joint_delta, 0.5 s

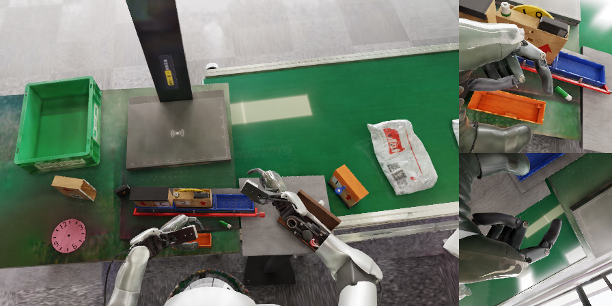R joints -45 -28 58 -85 -1 -11 19, 481 -116 177, 11 68 -73, 98 5 19, 62, tips 22 104 123, 22 176 123, 2 108 56, -15 114 66, -36 110 60. L joints -9 3 -15 -101 -21 -46 12, 315 77 147, -32 -73 -60, -93 35 7, 36, tips 21 -111 124, 23 -157 127, 2 -109 60, -15 -115 69, -37 -114 64. Camera 73 -34 1300, 43 -1 -90, -3 -100 -1

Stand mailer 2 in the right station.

R493547515519514494533504t500501500i500499500 L500500500500500500500501t500499500i500501500m500500500
